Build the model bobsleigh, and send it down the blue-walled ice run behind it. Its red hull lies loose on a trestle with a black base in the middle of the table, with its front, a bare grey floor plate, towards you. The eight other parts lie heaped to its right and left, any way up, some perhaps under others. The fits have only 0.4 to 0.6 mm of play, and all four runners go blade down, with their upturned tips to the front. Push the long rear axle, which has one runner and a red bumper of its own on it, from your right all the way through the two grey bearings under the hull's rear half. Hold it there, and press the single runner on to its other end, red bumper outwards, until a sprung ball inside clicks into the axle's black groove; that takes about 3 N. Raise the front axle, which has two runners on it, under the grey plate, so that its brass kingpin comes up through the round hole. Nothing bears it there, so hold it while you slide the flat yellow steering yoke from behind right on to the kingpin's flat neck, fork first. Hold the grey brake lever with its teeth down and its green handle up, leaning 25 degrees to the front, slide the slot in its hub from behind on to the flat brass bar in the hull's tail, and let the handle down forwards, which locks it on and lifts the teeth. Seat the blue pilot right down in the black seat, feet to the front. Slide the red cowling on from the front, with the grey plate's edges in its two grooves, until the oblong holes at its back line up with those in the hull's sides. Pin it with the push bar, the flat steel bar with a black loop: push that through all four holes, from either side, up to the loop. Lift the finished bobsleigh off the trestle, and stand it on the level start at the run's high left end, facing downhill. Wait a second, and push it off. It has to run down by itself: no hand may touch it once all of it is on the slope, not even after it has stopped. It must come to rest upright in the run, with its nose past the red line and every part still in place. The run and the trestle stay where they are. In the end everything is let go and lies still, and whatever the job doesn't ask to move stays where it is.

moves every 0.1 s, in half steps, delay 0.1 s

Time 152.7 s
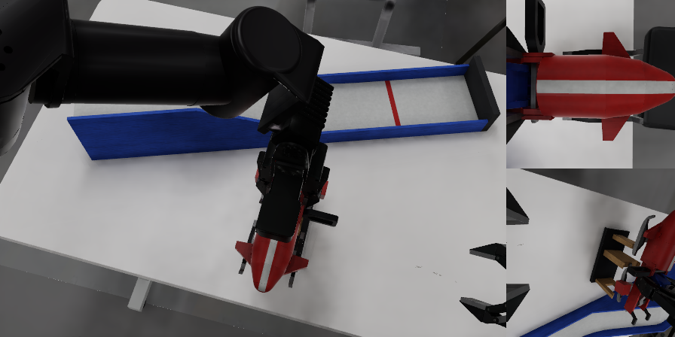C563 R573672295447571545520459589059e616575210 L512675326498600499403498525050e442583306

L480396521501482498490
L447424546501458498490
L425458563503440497490
L405480566502434501490
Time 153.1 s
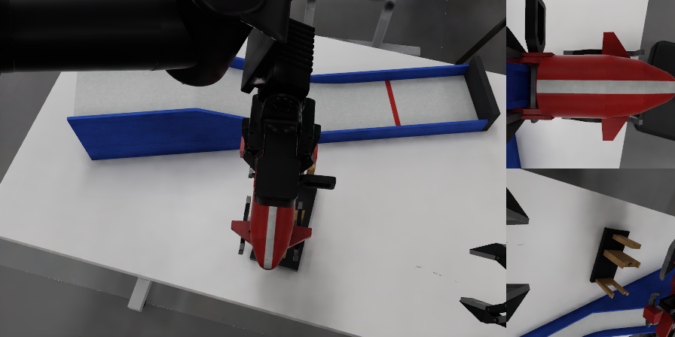C563 R573672295447571545520459589059e616575210 L505660332499600499400499503050e432575306

L410482561500434502490
L412480562500434500490
L411480565502432500490
L409482565502432500490
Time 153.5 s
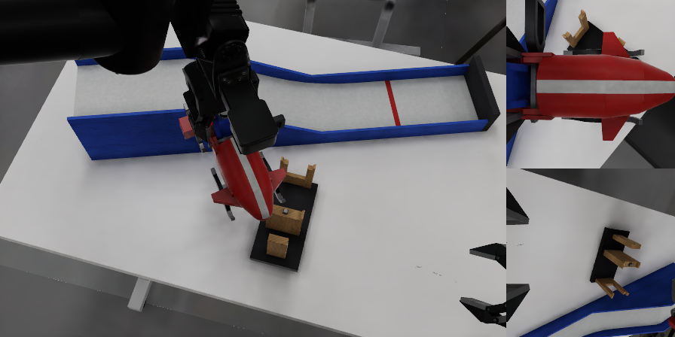C563 R573672295447571545520459589059e616575210 L486657345499600499411499455050e417574304

L410484563500434500490
L411486565500434500490
L409488567502432500490
L409488567502432500490
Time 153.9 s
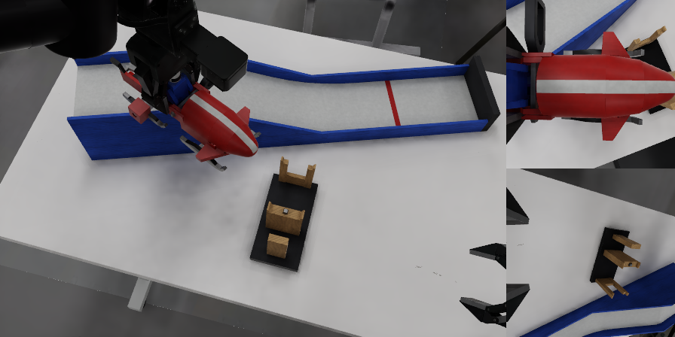C563 R573672295447571545520459589059e616575210 L467656358499600498442498418050e409574301

L411488568501432498490e495498497
L411492568501432498490e505500503
L408490569500432502490
L431520554500448500490
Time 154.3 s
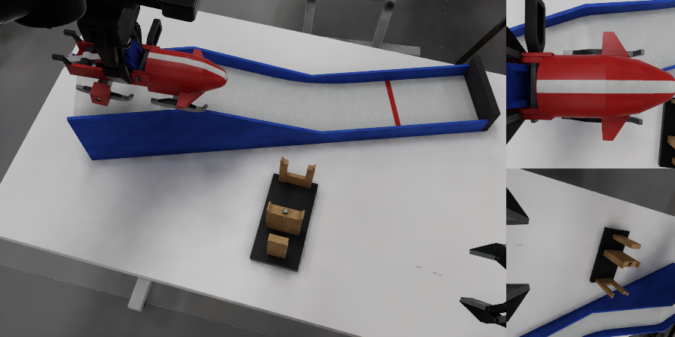C563 R573672295447571545520459589059e616575210 L449654371500600498488498401050e408575301

L455550535500466500490
L480564513500484500490
L495558505
L504532499
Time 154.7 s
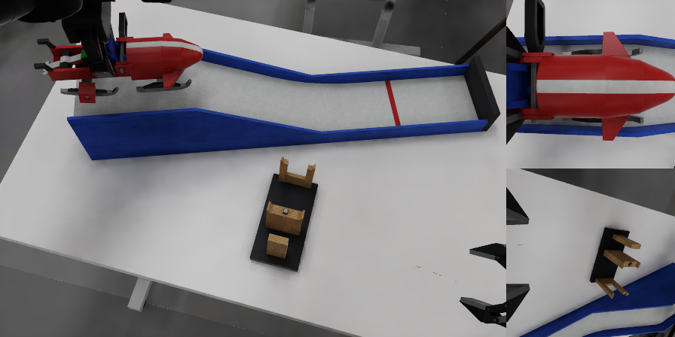C563 R573672295447571545520459589059e616575210 L440664377500600499510499400050e412580303

L504510499
L503496503
L503496503
L503496503
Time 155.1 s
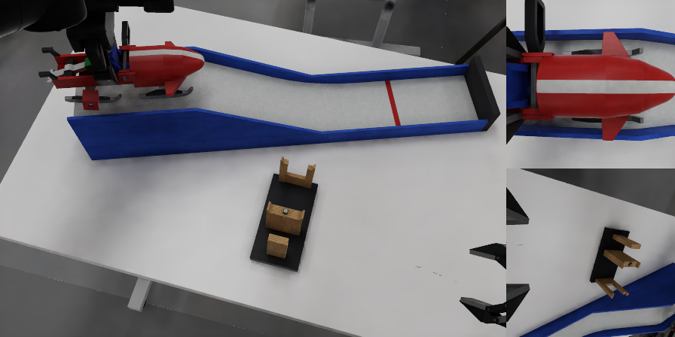C563 R573672295447571545520459589059e616575210 L440667377500600499510499400050e413582303

hold
hold
hold
hold
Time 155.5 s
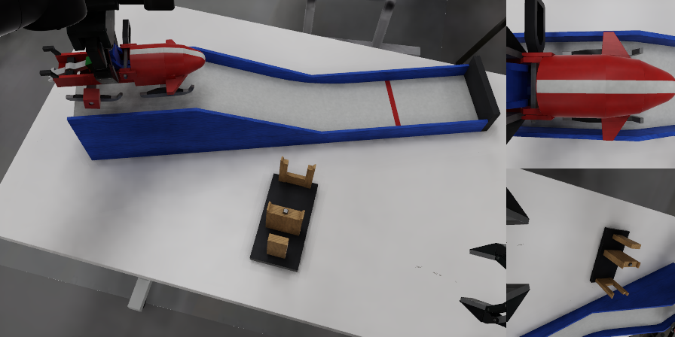C563 R573672295447571545520459589059e616575210 L441666377500600499510499400050e413582303

hold
L500506500
L502512500
L502516500
L504516499
L502514500
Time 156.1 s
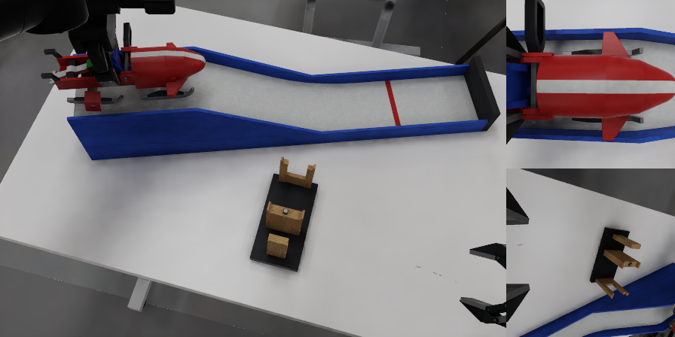C563 R573672295447571545520459589059e616575210 L441668377500600499510499400050e413583303

L502512501
L502506501
hold
hold
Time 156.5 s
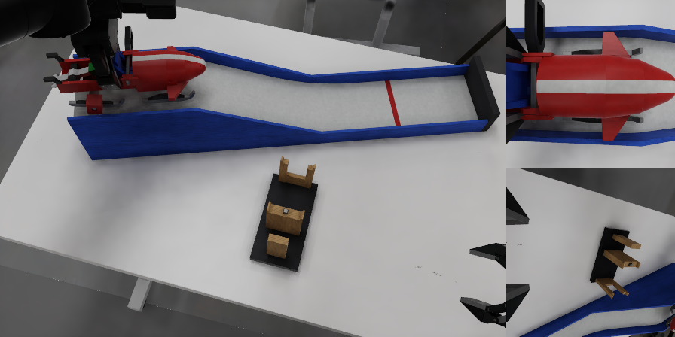C563 R573672295447571545520459589059e616575210 L441670377500600499510499400050e414584303

hold
L502508500501500498490
L502514500
L500516498
L498514500
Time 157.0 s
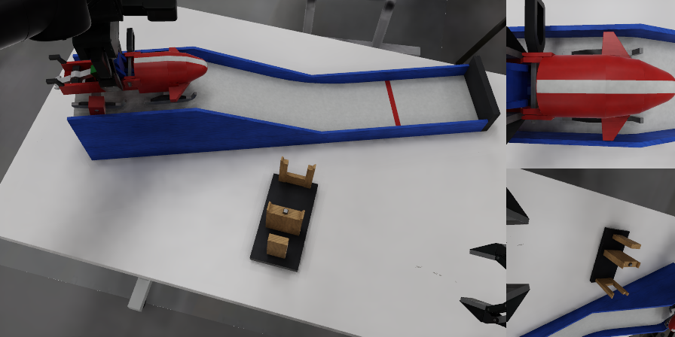C563 R573672295447571545520459589059e616575210 L441672377501600499510499400050e413585303

L499512502
L500510500
L500510500
L502506500
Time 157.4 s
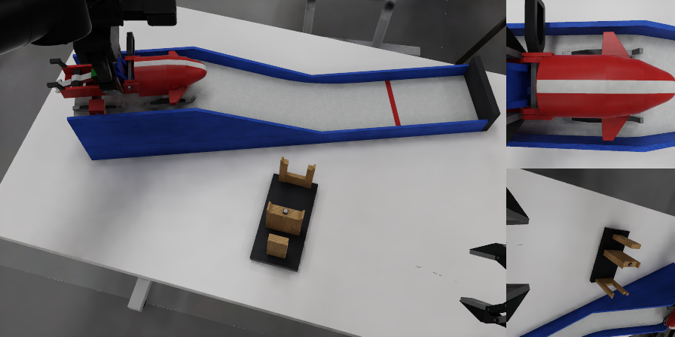C563 R573672295447571545520459589059e616575210 L441674377501600499510499400050e414586303

hold
hold
hold
L500502500500500500526
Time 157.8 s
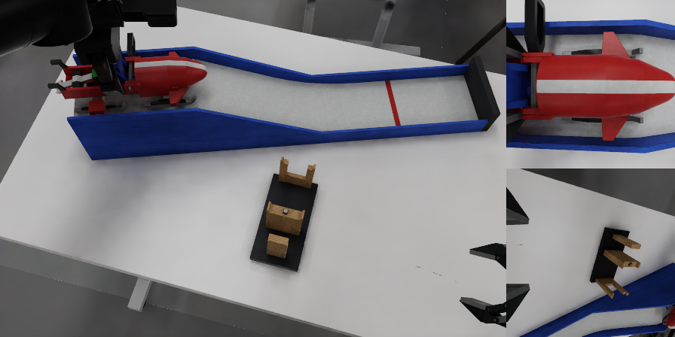C563 R573672295447571545520459589059e616575210 L441675377501600500510499400050e414586303

L500502500500500500526
L500500500500500500523
L498502499500500500508
hold
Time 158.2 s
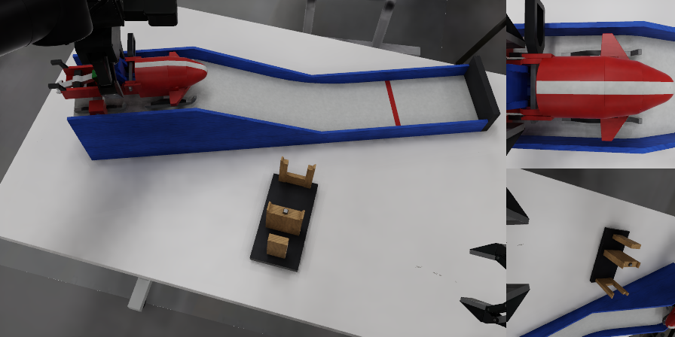C563 R573672295447571545520459589059e616575210 L441674378502600500510500400074e414586303

hold
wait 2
L489500496
L477498497
L456494498
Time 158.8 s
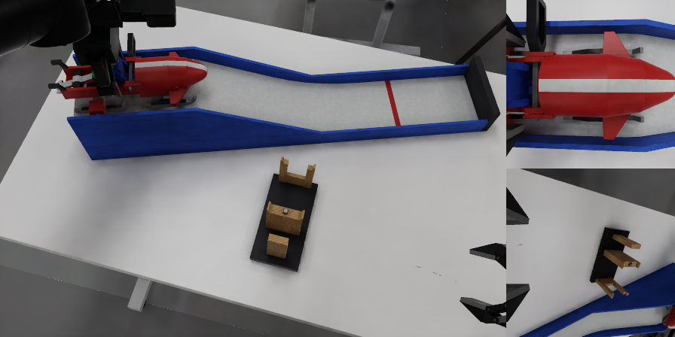C563 R573672295447571545520459589059e616575210 L440675377502600500510500400075e413586303

L441492495
L435492493
L437492494
L439492494
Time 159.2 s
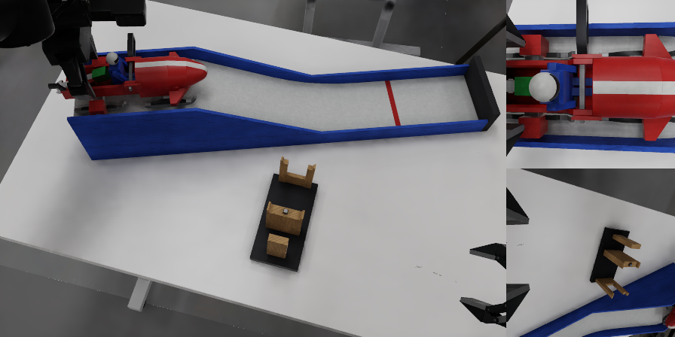C563 R573672295447571545520459589059e616575210 L429673376502600500510500400075e406585300

L437492494499500502500
L435492493
L435492495
L444492497500498502488
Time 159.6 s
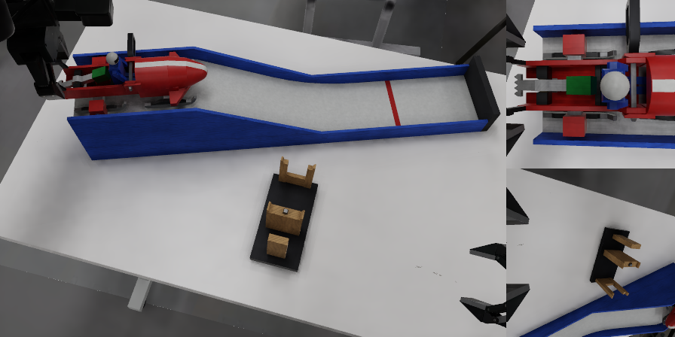C563 R573672295447571545520459589059e616575210 L417672375501600499509499400075e400584297

L458492498500500502488
L479490499500500500475
L490492500500498500481
L498494500500500500480
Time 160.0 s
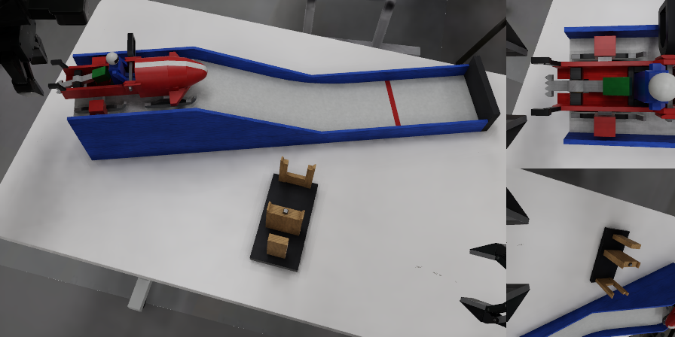C563 R573672295447571545520459589059e616575210 L410670375501600500509500400051e396584295

L498496500500500500489
L498498499500500500494
hold
hold
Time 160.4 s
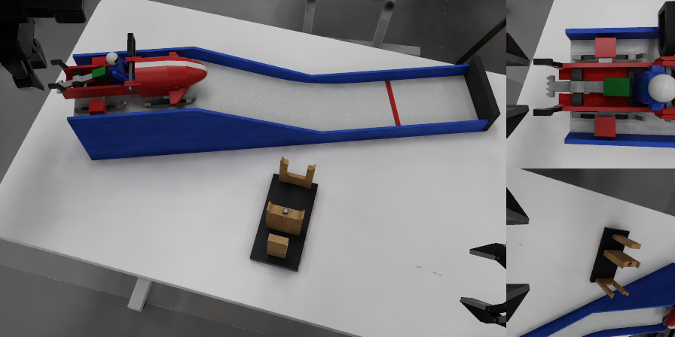C563 R573672295447571545520459589059e616575210 L410670375501600500509500400040e396583295

hold
hold
hold
hold
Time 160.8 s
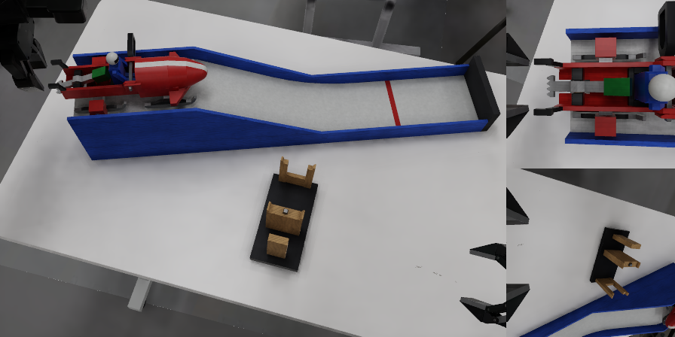C563 R573672295447571545520459589059e616575210 L410670375501600500509500400040e396583295

hold
hold
hold
hold
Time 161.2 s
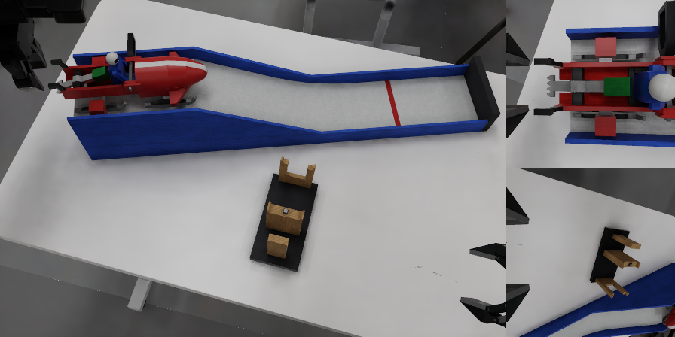C563 R573672295447571545520459589059e616575210 L410670375501600500509500400040e396583295

hold
hold
hold
L509500502
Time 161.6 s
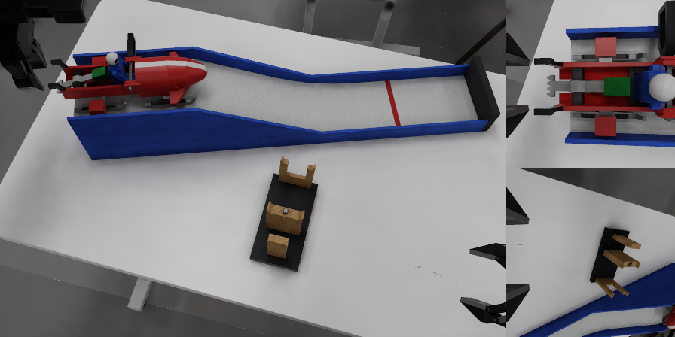C563 R573672295447571545520459589059e616575210 L410670375501600500509500400040e396583295

L519500502
L529502501
L536502504
L549500507
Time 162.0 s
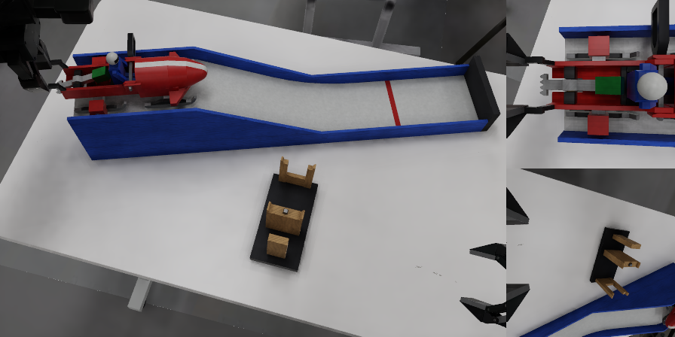C563 R573672295447571545520459589059e616575210 L412670375500600499510499400040e397583296

L561500506
L571500506
L574500507
L574500507
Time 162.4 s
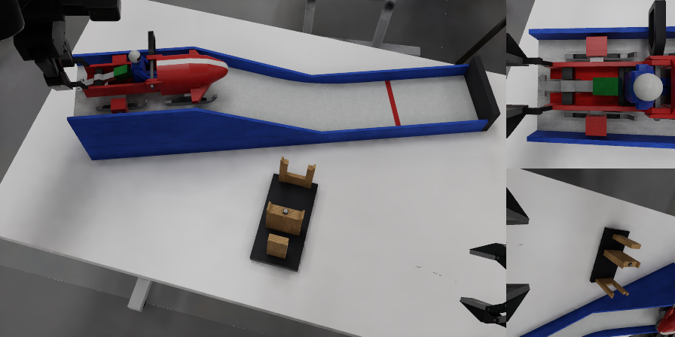C563 R573672295447571545520459589059e616575210 L423670376500600500510500401040e402583299

L574500507
L562480508
L553460506
L530432505
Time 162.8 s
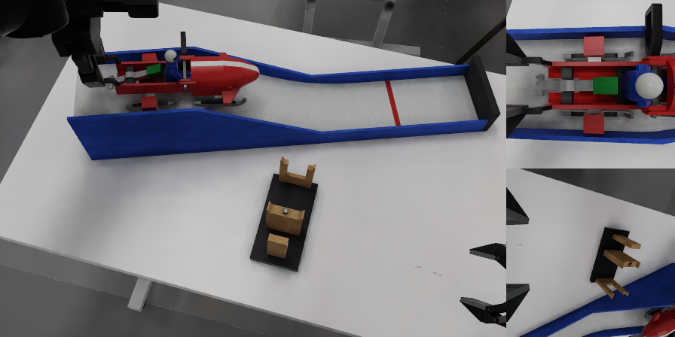C563 R573672295447571545520459589059e616575210 L436666377500600499510499400040e409581302

L515416505
L503420505
L501434504
L500454502
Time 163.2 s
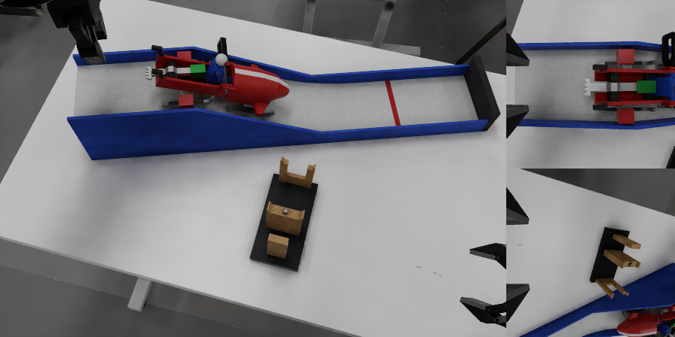C563 R573672295447571545520459589059e616575210 L438653377501600499509499400040e409576301

L500468502
L500486500
L500494500
hold
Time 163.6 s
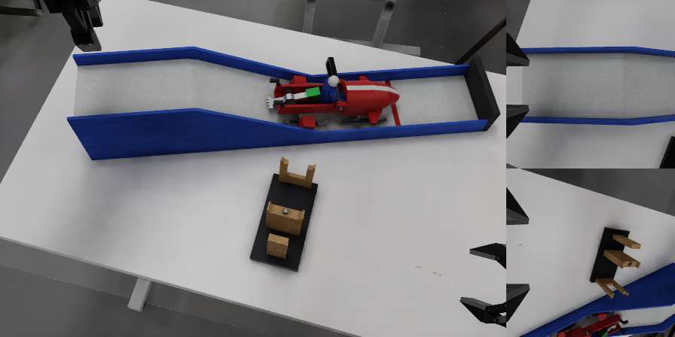C563 R573672295447571545520459589059e616575210 L439647377501600500509500400040e408573301

hold
hold
hold
hold
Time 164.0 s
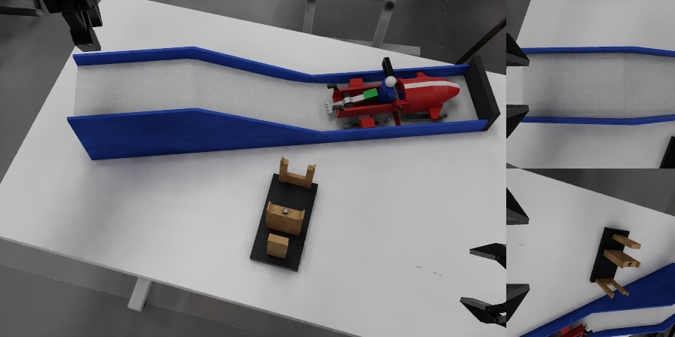C563 R573672295447571545520459589059e616575210 L438647377501600500509500400040e408573301

hold
hold
hold
hold
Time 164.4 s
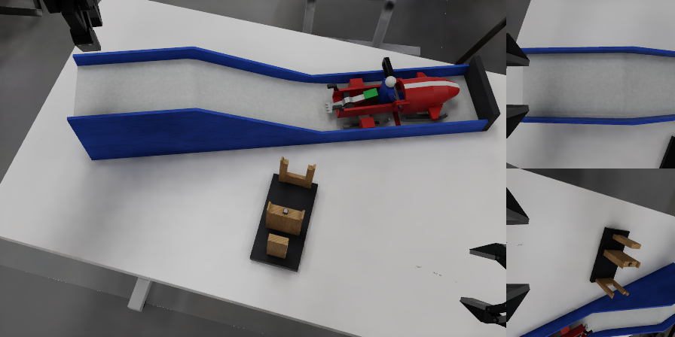C563 R573672295447571545520459589059e616575210 L438647377501600500509500400040e408573301

hold
hold
hold
hold
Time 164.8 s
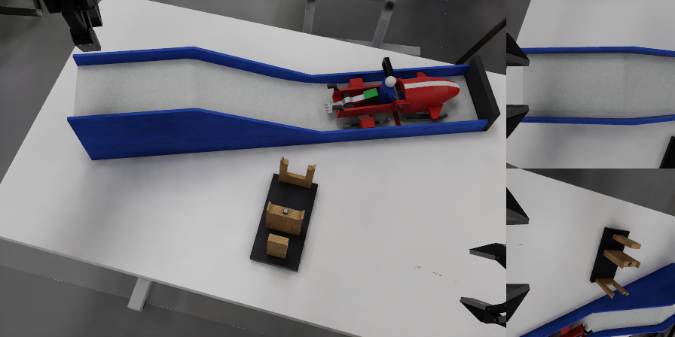C563 R573672295447571545520459589059e616575210 L438647377501600500509500400040e408573301

done
